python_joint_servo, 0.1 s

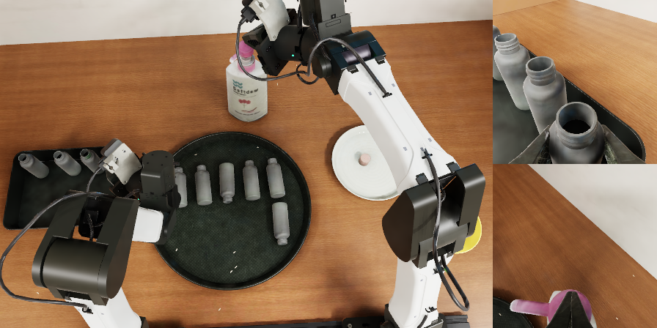R joints 18 118 113 -32 -29 -19, 517 1 277, 53 68 -51, 79 -62 0, 0. L joints -12 110 31 49 -58 -24, 380 310 67, 63 72 -28, 75 -67 -2, 30. Camera 24 20 891, 37 0 -93, -5 -100 -2
right.servo_j([0.314, 2.059, 1.976, -0.558, -0.505, -0.340])
right.gripper.move(0.000)
left.servo_j([-0.216, 1.919, 0.537, 0.850, -1.004, -0.427])
left.gripper.move(0.030)

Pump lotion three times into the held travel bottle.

left.servo_j([-0.216, 1.919, 0.537, 0.850, -1.006, -0.427])
left.gripper.move(0.000)
